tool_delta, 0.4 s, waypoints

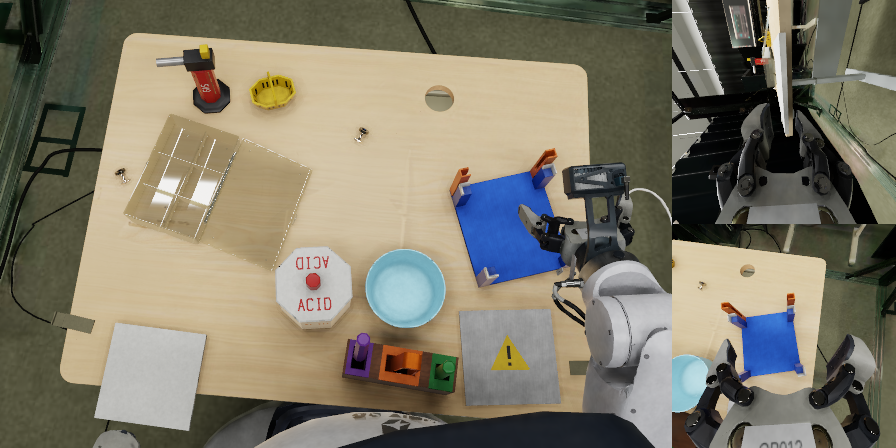R 319 885 298, -6 59 80, 100 0 7, 126. L -302 1021 -13, 30 14 94, -4 99 -13, 30. Camera 1030, 0 96 29, 100 0 0

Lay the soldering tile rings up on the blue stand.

L499499537501500500501
